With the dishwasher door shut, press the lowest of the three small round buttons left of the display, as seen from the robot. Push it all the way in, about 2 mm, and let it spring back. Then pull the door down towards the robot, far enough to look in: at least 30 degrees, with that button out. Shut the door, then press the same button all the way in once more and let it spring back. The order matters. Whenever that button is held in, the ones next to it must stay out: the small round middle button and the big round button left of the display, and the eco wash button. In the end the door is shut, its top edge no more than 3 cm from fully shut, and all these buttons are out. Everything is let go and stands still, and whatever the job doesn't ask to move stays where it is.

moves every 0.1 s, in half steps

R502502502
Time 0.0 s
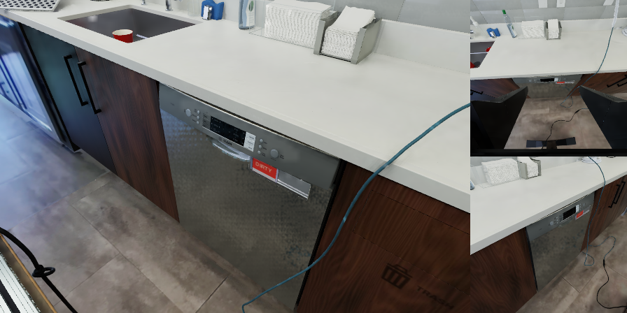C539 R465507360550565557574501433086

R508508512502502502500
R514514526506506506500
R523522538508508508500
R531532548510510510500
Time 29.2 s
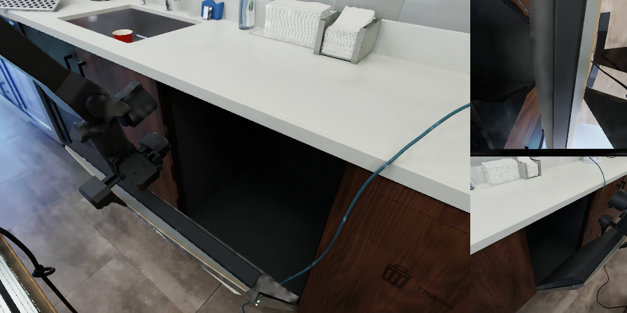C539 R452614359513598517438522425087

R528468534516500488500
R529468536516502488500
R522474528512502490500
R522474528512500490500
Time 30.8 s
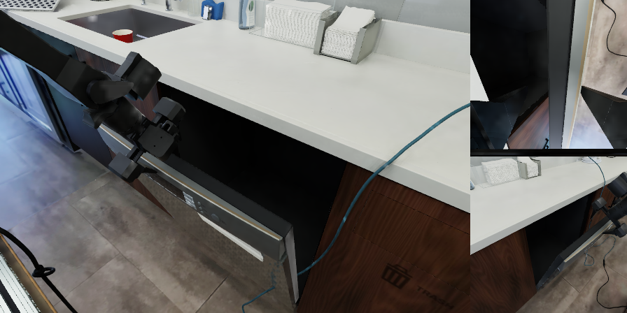C539 R465602375532586540445551434087

R522474526512500490500
R524474528512500490500
R524472530514500490500
R524474530514500488500
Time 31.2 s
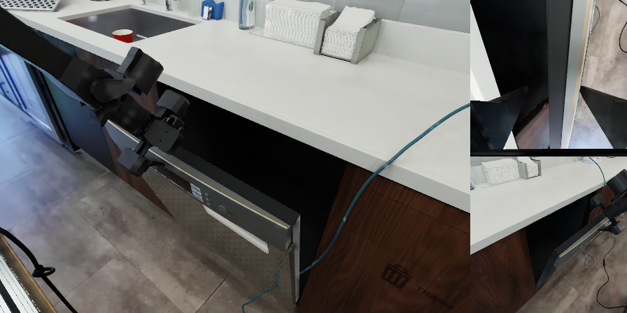C539 R468599380536581546448558437087

R524474530514502488500
R524474530514500490500
R526474528514500490500
R520478524510500492500
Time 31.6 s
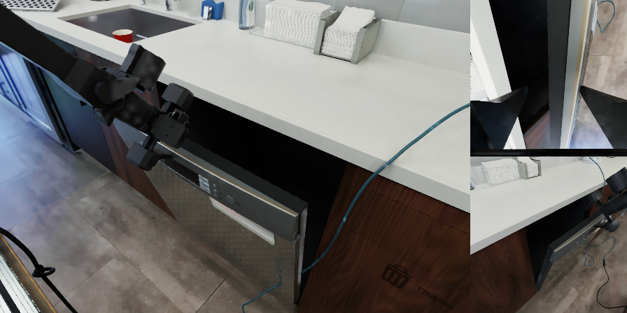C539 R472597384540576551451565442087

R520480524510502492500
R522478524512502490500
R524476528514500488500
R524476530514500488500
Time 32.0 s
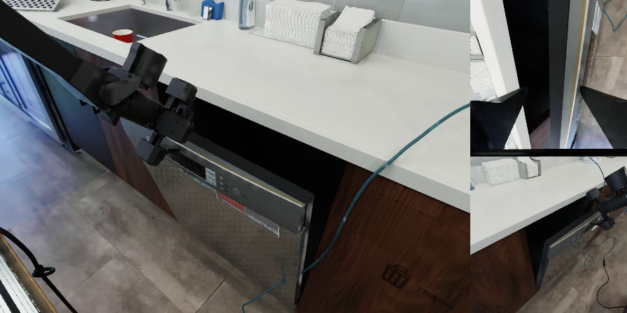C539 R475595388544570556455571446087

R524474530514500490500
R524476528514500490500
R516480520510500492500
R518482520510502492500
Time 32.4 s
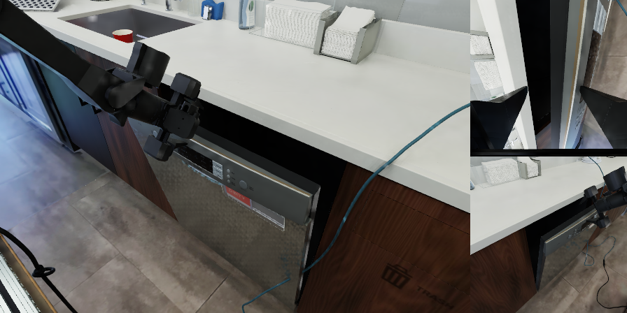C539 R479593392547565560458576450087

R522480526512502490500
R524478528514500490500
R524478528514500490500
R522480528512500490500
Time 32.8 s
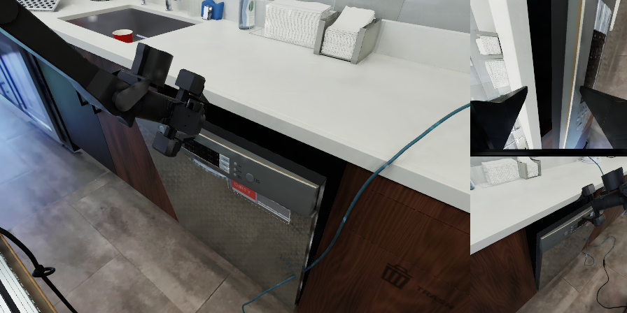C539 R482591397551558564462582456087

R524480528512500488500
R516482518508500492500
R516484518510502494500
R520484522512502492500
